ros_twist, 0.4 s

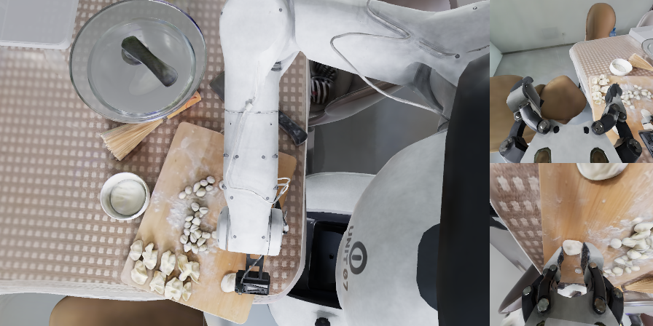R 248 -24 16, 0 0 -100, 100 8 0, 33. L 357 247 209, 96 -14 -24, -15 -99 0, 120. Camera 252 6 910, 3 -20 -98, -99 -15 0

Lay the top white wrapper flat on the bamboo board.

right_twist: {linear: {x: 0.002, y: 0.000, z: 0.002}, angular: {x: 0.00, y: 0.00, z: 0.00}}
right_gripper: {position: 0.048}
left_twist: {linear: {x: 0.000, y: 0.000, z: 0.000}, angular: {x: 0.00, y: 0.00, z: 0.00}}
left_gripper: {position: 0.120}
